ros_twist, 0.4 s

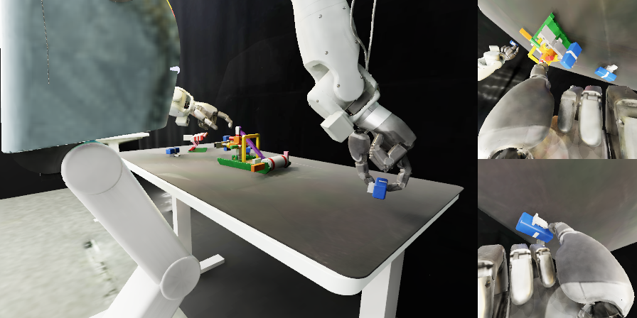R 406 -492 46, -1 3 -100, -26 96 3, 19, tips -35 -82 200, -32 -107 199, -18 -75 101, 2 -78 93, 20 -85 82. L 468 155 128, 12 -66 -74, 98 20 -2, 74, tips -57 59 199, -58 146 199, -21 77 100, 0 79 94, 18 86 83. Camera -139 -683 200, 63 75 -19, 77 -64 0

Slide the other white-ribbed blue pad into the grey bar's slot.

right_twist: {linear: {x: 0.003, y: 0.038, z: 0.043}, angular: {x: 0.05, y: 0.02, z: -0.04}}
right_gripper: {position: 0.000}
right_thumb: {thumb_x: 0.000, thumb_y: 0.000, thumb_z: 0.000}
right_index: {index_x: 0.000, index_y: 0.000, index_z: 0.000}
right_middle: {middle_x: 0.000, middle_y: 0.000, middle_z: 0.000}
right_ring: {ring_x: 0.000, ring_y: 0.000, ring_z: 0.000}
right_little: {little_x: 0.000, little_y: 0.000, little_z: 0.000}
left_twist: {linear: {x: -0.005, y: 0.012, z: 0.020}, angular: {x: -0.11, y: 0.11, z: 0.04}}
left_gripper: {position: 0.077}
left_thumb: {thumb_x: 0.000, thumb_y: 0.000, thumb_z: 0.000}
left_index: {index_x: 0.000, index_y: 0.000, index_z: 0.000}
left_middle: {middle_x: 0.000, middle_y: 0.000, middle_z: 0.000}
left_ring: {ring_x: 0.000, ring_y: 0.000, ring_z: 0.000}
left_little: {little_x: 0.000, little_y: 0.000, little_z: 0.000}
